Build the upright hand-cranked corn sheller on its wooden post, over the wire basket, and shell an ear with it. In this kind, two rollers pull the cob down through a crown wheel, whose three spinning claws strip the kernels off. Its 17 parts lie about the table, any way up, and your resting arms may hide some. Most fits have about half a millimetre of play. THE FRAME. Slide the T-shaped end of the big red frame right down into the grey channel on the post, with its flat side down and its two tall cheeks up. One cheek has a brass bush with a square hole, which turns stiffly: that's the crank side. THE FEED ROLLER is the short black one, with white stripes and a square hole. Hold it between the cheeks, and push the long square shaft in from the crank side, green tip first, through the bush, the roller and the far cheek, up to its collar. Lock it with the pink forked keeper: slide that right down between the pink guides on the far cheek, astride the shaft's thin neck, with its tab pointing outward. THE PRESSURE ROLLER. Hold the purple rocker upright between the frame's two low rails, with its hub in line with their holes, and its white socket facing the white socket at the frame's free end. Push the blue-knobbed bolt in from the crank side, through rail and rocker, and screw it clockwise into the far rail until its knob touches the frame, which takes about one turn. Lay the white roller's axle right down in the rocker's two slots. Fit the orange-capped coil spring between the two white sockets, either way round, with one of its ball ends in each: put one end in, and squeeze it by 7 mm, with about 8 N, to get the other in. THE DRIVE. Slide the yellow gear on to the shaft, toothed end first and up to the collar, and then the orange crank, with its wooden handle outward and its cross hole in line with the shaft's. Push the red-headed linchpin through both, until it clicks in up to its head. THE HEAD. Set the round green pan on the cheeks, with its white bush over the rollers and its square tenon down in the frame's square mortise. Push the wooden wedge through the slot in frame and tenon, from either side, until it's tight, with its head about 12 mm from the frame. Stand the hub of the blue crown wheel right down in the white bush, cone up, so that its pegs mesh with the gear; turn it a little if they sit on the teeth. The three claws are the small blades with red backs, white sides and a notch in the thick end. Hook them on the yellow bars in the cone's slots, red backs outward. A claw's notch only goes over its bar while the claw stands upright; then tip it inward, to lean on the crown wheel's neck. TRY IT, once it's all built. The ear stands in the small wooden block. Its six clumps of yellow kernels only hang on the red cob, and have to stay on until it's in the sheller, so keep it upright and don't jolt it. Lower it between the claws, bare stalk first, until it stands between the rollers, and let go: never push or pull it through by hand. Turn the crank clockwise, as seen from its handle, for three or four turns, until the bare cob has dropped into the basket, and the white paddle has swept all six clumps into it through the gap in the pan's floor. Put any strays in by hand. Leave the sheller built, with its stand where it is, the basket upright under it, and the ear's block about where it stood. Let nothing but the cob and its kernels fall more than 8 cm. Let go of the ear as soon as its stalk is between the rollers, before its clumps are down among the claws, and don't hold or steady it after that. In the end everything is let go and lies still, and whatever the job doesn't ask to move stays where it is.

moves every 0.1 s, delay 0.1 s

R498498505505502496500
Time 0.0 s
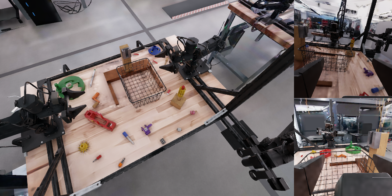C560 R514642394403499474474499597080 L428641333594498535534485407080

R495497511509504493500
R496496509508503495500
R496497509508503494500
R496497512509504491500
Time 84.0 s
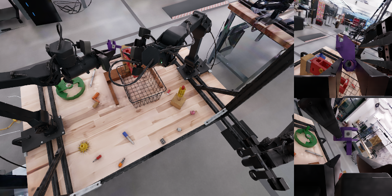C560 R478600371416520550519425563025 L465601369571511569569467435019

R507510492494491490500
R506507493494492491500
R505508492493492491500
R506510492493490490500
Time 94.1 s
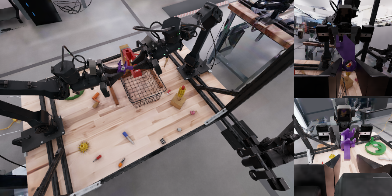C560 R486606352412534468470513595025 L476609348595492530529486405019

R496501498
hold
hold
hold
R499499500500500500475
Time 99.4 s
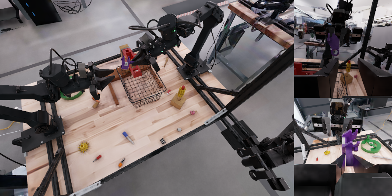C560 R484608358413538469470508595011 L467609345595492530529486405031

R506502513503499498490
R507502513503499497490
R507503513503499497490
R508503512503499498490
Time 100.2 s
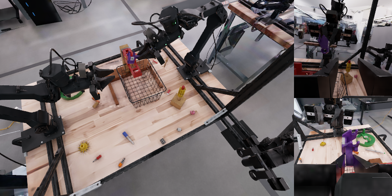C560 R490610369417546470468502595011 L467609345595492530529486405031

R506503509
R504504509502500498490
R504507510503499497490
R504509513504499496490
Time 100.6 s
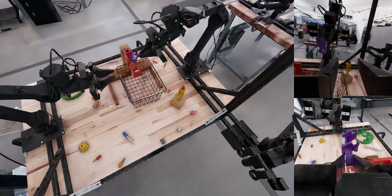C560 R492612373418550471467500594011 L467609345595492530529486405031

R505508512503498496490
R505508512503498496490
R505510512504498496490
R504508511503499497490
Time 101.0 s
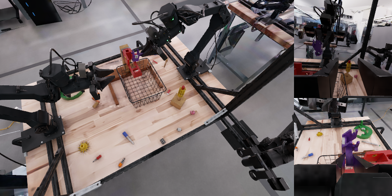C560 R494615378422556471464498593011 L467609345595492530529486405031

R500509509503499497490
R496510507502499496490
R494512507502498496490
R493512508502498496490
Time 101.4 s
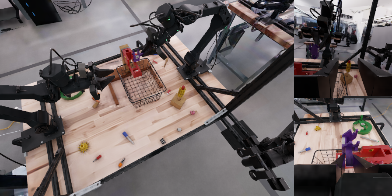C560 R494619382426561472463497593011 L467609345595492530529486405031

R494512507502498496490
R494511507502499496490
R495510506502499496490
R497507504501499497490
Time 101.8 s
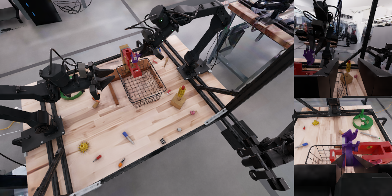C560 R491624385430566472461497592011 L467609345595492530529486405031

R497506504500499498490
R497506504500499498490
R497507504
R497505504501499498490
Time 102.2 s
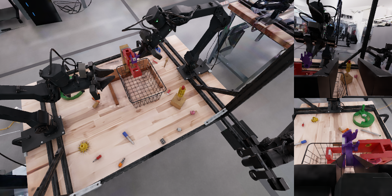C560 R490626387432568472459498591011 L467609345595492530529486405031

R497506504
R497505503500499498490
R498505503
R498503503500499499490
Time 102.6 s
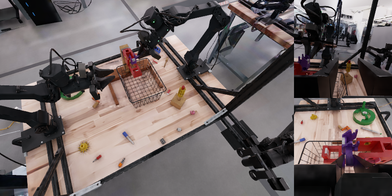C560 R489629388434570471458498591011 L467609345595492530529486405031

R498503503
R498503502500499499490
R499503501
R500505500
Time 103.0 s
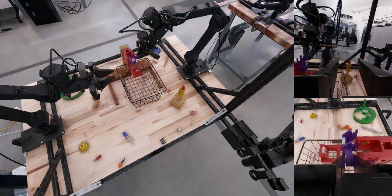C560 R488630389436571471458499591011 L467609345595492530529486405031

R500506500
R500505501
R500504500
R500504500
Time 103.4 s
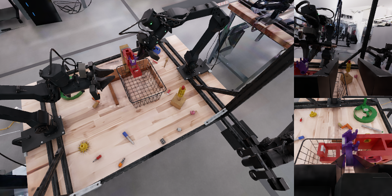C560 R488632389436571470457499590011 L467609345595492530529486405031

R500505500
R500503501
hold
hold
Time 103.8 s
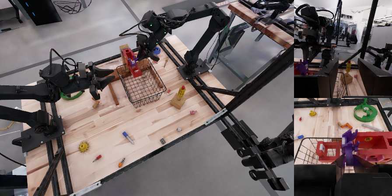C560 R488634389436571470457499590011 L467609345595492530529486405031

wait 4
L501513495503503508505
L502525490506505515505
L501531486508508517500
L500531485508509517500
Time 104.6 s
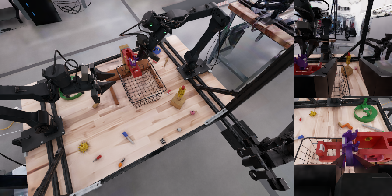C560 R488633389436571470457499590011 L467616342597503526526494404036

L497533485507510517500
L495533484507510516500
L493533483507511516500
L491532482506512516500
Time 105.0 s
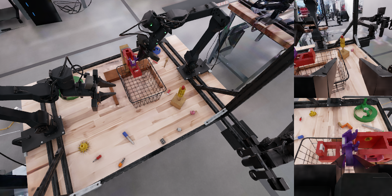C560 R488633389436571470457499590011 L465628336596523513512508401036

L491531482505512515500
L492531481505513514500
L494530481505514514500
L494531481504515514500
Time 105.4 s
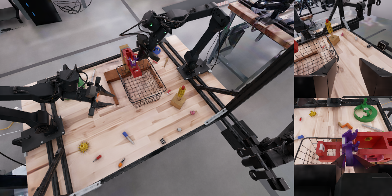C560 R488633389436571470457499590011 L462641329591542499492515402036

L500531482504515513500
L505531483503516513500
L509533483502516512500
L511532484502516511500
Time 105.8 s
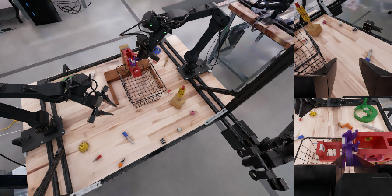C560 R488633389436571470457499590011 L462652323581557485471517406036

L508522489501510507500
L506522489500510507500
L506529487500513509500
L506523489500511506500
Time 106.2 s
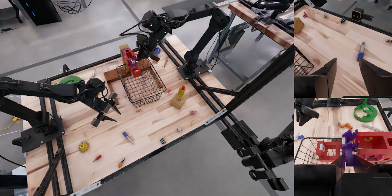C560 R488633389436571470457499590011 L465662318570566473454512412036

L504523489500511506500
L504525488499511506500
L504525488499511506500
L501515492499506504500
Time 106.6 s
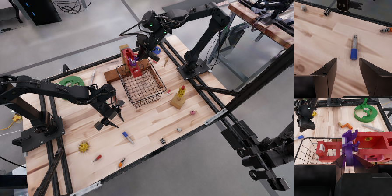C560 R488633389436571470457499590011 L467672313558572461438507422036

L502511494500504502500
L503512493500504502500
L503512494500504502500
L502509494499503501500
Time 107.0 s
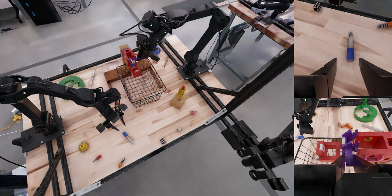C560 R488633389436571470457499590011 L468679310551574456432503427036

L502508495499503501500
L502507496
L502505497500502501500
L501505497
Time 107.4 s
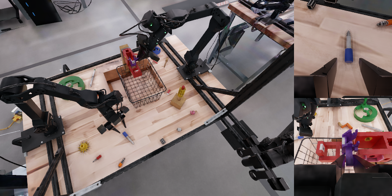C560 R488633389436571470457499590011 L468682308548575454430502429036

L501504498
L501504498500501501500
L500504497
L500502498
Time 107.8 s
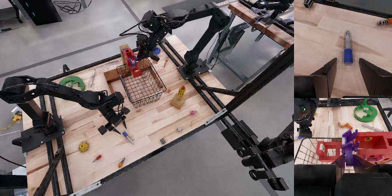C560 R488633389436571470457499590011 L469683307547575453429501430036

hold
hold
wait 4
L504507497
L511518490
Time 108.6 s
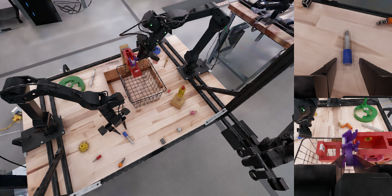C560 R488633389436571470457499590011 L469684307546575453428501430036

L512522488499500499500
L507512493
L502503499
hold
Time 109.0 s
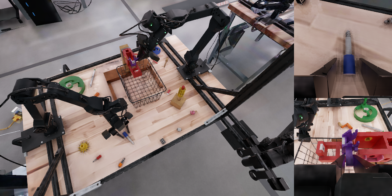C560 R488633389436571470457499590011 L472690303547574453429501430036

hold
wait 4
L500500499500500500464
L500501500500500500464
L500500500500500500477
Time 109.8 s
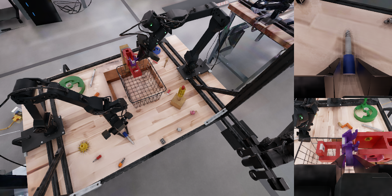C560 R488633389436571470457499590011 L472690303547574453428501430021

L500500500500500500483
L500500500500500500483
L500500500500500500483
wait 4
L500483500
L500467500
L503453501
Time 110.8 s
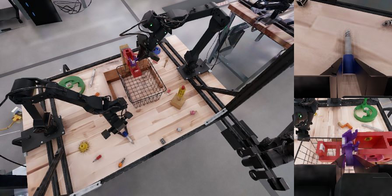C560 R488633389436571470457499590011 L472686303547575452428500430018

L504448500
L503446508501496500490
L500448516501492500490
L500463526501488500490
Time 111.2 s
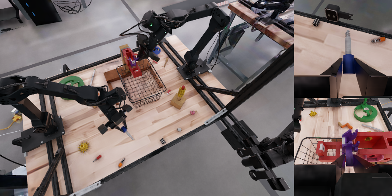C560 R488633389436571470457499590011 L473666305548575454430501428018

L500476531501485501490
L500486528501487501490
L500490530501486500490
L500492533500484500490
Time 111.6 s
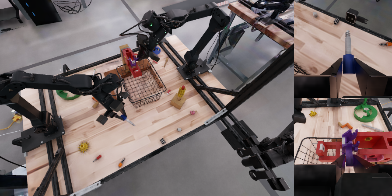C560 R488633389436571470457499590011 L473657316555576465445502417018

L499494527500487500490
L498495527500487500490
L497494531501485499490
L497496528500487500490
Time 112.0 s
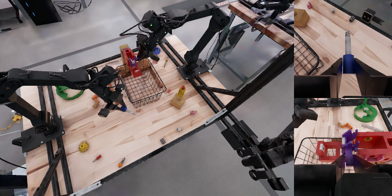C560 R488633389436571470457499590011 L473654328561576477462502408018

L496496527500487500490
L495494532500484499490
L495495527500486499490
L494495526500487499490
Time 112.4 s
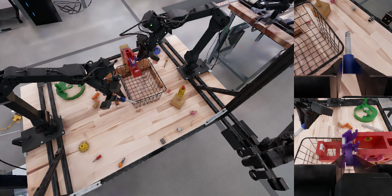C560 R488633389436571470457499590011 L471653340565576490482502402018

L492494531500485499490
L493495527500487499490
L492495526500487498490
L489494529500485498490
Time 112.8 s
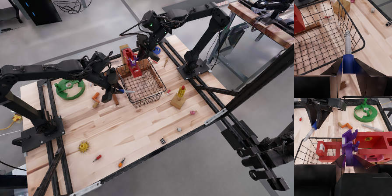C560 R488633389436571470457499590011 L468651350566575501499502400018

L490496525500487499490
L490494525500487498490
L488493526500486498490
L488495525500487498490
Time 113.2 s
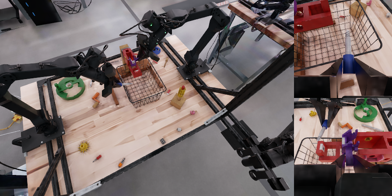C560 R488633389436571470457499590011 L464649361567573514518503402018

L490495520500490498490
L490496517500491498490
L491495515500491499490
L493496513500493499490
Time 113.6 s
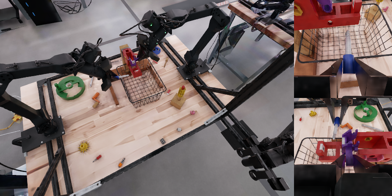C560 R488633389436571470457499590011 L460647369566572524533502406018

L495496510500495499490
L496499506500497499490
L500499504500498499490
L503499504
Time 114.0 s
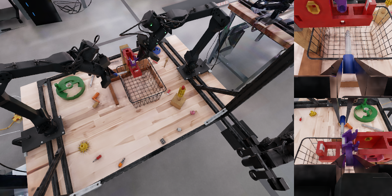C560 R488633389436571470457499590011 L458646372565571529539502408018

L504499505500498500490
L504499504
L503499504
L503500504500499500490
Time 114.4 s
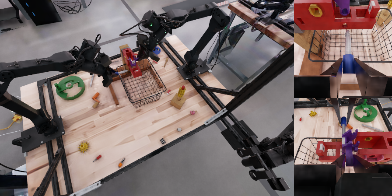C560 R488633389436571470457499590011 L459645374564571530540502409018

L503499504
L501500502
hold
hold
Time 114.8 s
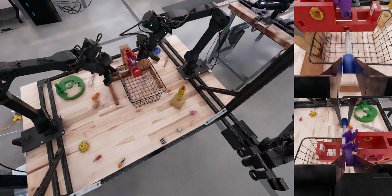C560 R488633389436571470457499590011 L460645375564571530541502409018

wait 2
R500501500498500503490
R500503500496500507490
R501505500495500509490
R501504500495500509490
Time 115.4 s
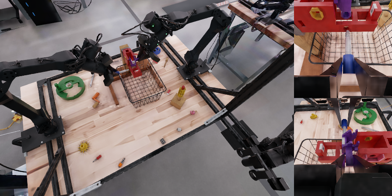C560 R488634389432566468457499590011 L460645375564571530541502409018

R501503500497500505490
R501503500
R500503500
R500504499
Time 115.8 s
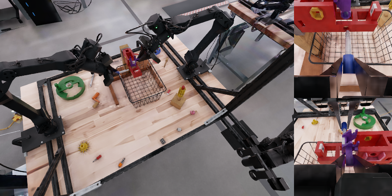C560 R488635389428560466457500590011 L460645375564571530541502409018

R501502500
R502501500
R502500501
R502501501
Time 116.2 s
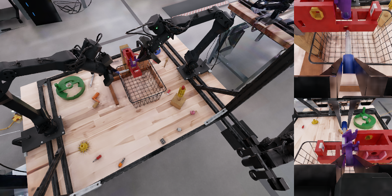C560 R489636389428560466457500590011 L460645375564571530541502409018

R501502500502499497490
R499502499503500494490
R498501498503500492490
R498503499504500491490
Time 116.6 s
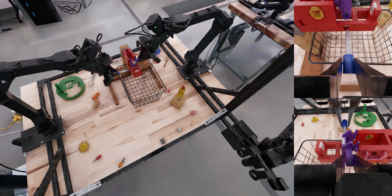C560 R489636389431564467457500590011 L460645375564571530541502409018

R498503500502500495490
R498503500
R499503499
hold
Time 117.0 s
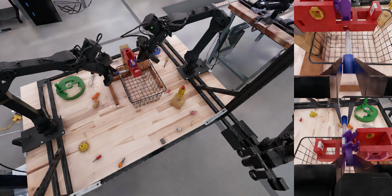C560 R488636389435569469457500590011 L460645375564571530541502409018

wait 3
R500503500 L501500501
R500505500 L501500502500499499490
R499505500 L501501504
R500504500 L501501503
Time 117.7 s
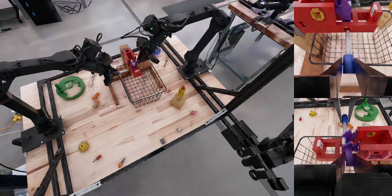C560 R488638389435569469457500590011 L461645375564570530541501409018

R500504500
R500504499
R500504499
R500503500
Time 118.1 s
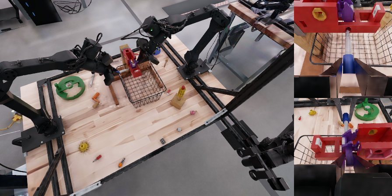C560 R488639389435569469457500590011 L461645376564570531542501409018

R500502500
hold
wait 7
L500499500501500499490
L500500499
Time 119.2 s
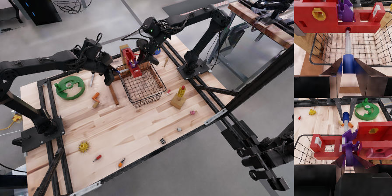C560 R488640389435569469457500590011 L461645376564570531542501409018

L500501499
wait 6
L502500501
L504500501
L504500502
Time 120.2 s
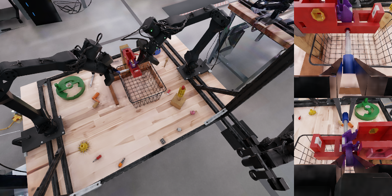C560 R488640389435569469457500590011 L461645376565570531542501409018

L505499503
L505499503
L505499502
L503499501
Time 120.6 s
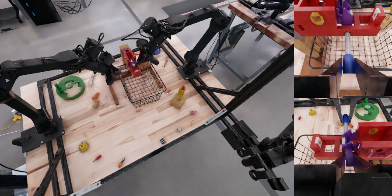C560 R488640389435569469457500590011 L463645377565569531541502409018

hold
hold
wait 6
L502501501
L504500502
